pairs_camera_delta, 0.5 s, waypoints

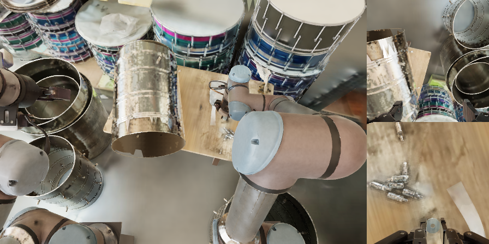R 202 -25 1067, -1 48 88, -85 -46 25, 22. L -371 -72 630, 0 -1 100, -100 0 0, 87. Camera 954, 1 -48 -88

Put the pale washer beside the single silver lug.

R: position x=+25 y=+117 z=-94 rotation rx=+0.0 ry=-0.5 rz=-1.0 grip=-21 | L: grip=+1
